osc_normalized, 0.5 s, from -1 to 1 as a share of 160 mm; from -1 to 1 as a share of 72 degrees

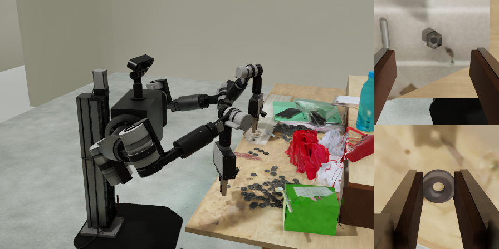R 506 -499 53, 0 0 -100, 31 -95 0, 16. L 620 129 64, 0 0 -100, -20 -98 0, 39. Base. Head -18 22. Camera 571 -1861 802, -13 93 -34, 99 14 0

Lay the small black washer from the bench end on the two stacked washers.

[0.511, 0.434, 0.075, 0.001, -0.001, -0.002, 0.68, 0.000, 0.000, 0.000, 0.000, 0.000, 0.000, -0.08, 0.000, 0.000, -0.001, 0.000, 0.000]
